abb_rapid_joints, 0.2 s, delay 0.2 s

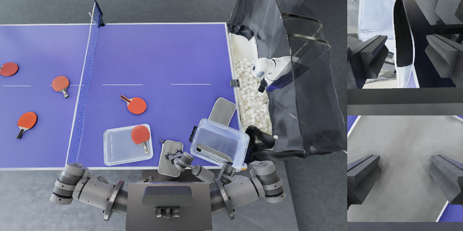R joints 109 -109 -129 -89 -13 90 40, 237 -16 43, 39 13 -91, 32 -95 0, 59. L joints 81 77 32 -55 102 79 -55, 62 106 16, 42 -90 -13, -5 12 -99, 47. Camera 43 -22 1448, 34 0 -94, -1 -100 0
T_ROB_R: MoveAbsJ [109.4,-108.7,-128.7,-89.1,-13.2,89.8,39.9], vmax, fine, tool0;
T_ROB_R: g_MoveTo 59.3;
T_ROB_L: MoveAbsJ [81.1,77.2,32.0,-55.1,102.3,79.2,-54.9], vmax, fine, tool0;
T_ROB_L: g_MoveTo 47.3;

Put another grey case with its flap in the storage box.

T_ROB_R: MoveAbsJ [107.9,-108.2,-134.2,-91.4,-13.6,92.3,45.3], vmax, fine, tool0;
T_ROB_R: g_MoveTo 60.1;
T_ROB_L: g_MoveTo 47.7;
